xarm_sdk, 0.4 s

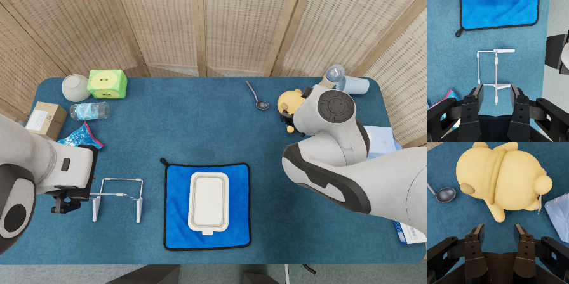R 607 -225 113, 31 -6 -95, -36 -93 -6, 43. L 314 309 290, 0 0 -100, -100 -8 0, 38. Camera 239 8 849, 36 4 -93, 11 -99 0
right.set_servo_cartesian([607.0, -225.2, 113.2, -176.4, -18.4, -22.2])
right.set_gripper_position(426)
left.set_servo_cartesian([314.1, 309.1, 290.3, -179.9, 0.0, -85.3])
left.set_gripper_position(384)

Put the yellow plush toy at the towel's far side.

right.set_servo_cartesian([630.7, -229.5, 51.0, -176.4, -18.5, -22.2])
left.set_gripper_position(387)
